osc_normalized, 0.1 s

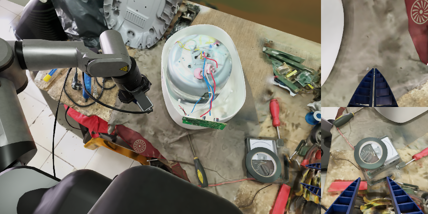R 309 -416 133, 5 57 -82, 100 -9 0, 54. L 353 182 42, -8 -21 -97, -86 50 -4, 2. Camera 134 4 769, 30 13 -95, 39 -92 0

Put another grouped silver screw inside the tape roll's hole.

[0.000, 0.000, 0.000, 0.000, 0.000, 0.000, -0.09, -0.121, -0.130, 0.009, -0.024, 0.000, 0.105, 1.00]
